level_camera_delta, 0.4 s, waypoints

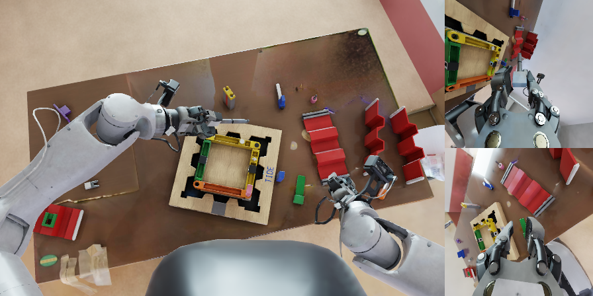R 302 856 164, 3 73 68, 73 45 -51, 25. L -19 777 299, 82 53 20, 45 -83 32, 28. Camera 1005, 0 96 28, 100 0 0

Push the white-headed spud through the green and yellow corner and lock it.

R546525479496501485501 L496502504502509516472
